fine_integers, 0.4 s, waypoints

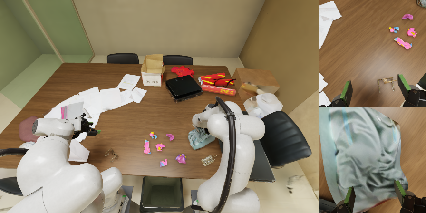R 555 -349 83, -1 0 -100, 81 59 -1, 78. L 371 456 373, 47 -39 -79, -63 -78 1, 88. Camera -91 -12 1187, 63 4 -77, 6 -100 -1
55481,-34886,8288,-14270,-27959,102,7790,37143,45591,37295,26184,-9279,8953,8760

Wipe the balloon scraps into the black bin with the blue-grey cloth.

55664,-34770,6688,-14262,-27943,52,6534,37167,45602,37264,26163,-9371,9059,8760
